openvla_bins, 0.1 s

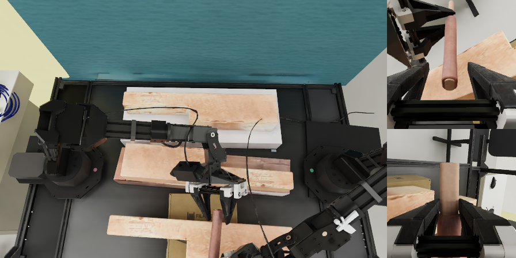R 50 332 601, -76 47 45, -60 -25 -76, 23. L 58 218 626, 6 100 -2, -78 5 62, 49. Camera 915, 0 -35 -94

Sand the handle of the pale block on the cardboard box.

128 128 128 128 128 128 0 128 128 129 128 128 128 200
